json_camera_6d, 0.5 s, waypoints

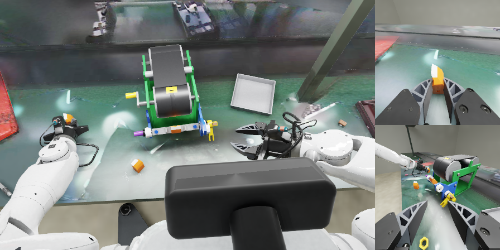R 156 43 786, -83 -12 54, 41 -79 46, 46. L -443 -13 987, -26 -47 85, 96 -26 15, 23. Camera 872, 0 -50 -87
{"right": {"position": [0.156, 0.043, 0.786], "rotation": [-0.369, -0.607, -0.704, 0.412, -0.786, 0.461], "gripper": 0.046}, "left": {"position": [-0.443, -0.013, 0.987], "rotation": [-0.148, -0.845, -0.514, 0.955, -0.257, 0.148], "gripper": 0.023}}

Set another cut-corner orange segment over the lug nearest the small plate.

{"right": {"position": [0.155, 0.043, 0.786], "rotation": [-0.369, -0.607, -0.704, 0.412, -0.786, 0.461], "gripper": 0.047}, "left": {"position": [-0.443, -0.034, 0.952], "rotation": [-0.148, -0.845, -0.514, 0.955, -0.256, 0.147], "gripper": 0.000}}
